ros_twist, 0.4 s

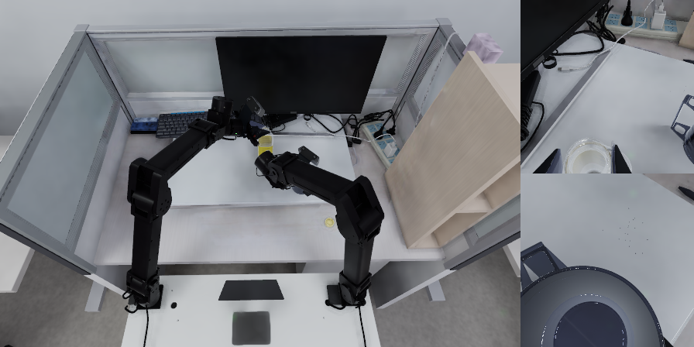R 363 -181 124, 50 -51 -70, -74 -68 -3, 75. L 495 -47 217, 37 -82 -45, -91 -42 3, 31. Camera -186 -27 950, 56 0 -83, -1 -100 0

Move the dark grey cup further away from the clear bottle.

right_twist: {linear: {x: 0.002, y: 0.000, z: 0.002}, angular: {x: 0.00, y: 0.00, z: 0.00}}
right_gripper: {position: 0.087}
left_twist: {linear: {x: 0.000, y: 0.000, z: 0.002}, angular: {x: -0.01, y: -0.01, z: 0.00}}
left_gripper: {position: 0.055}
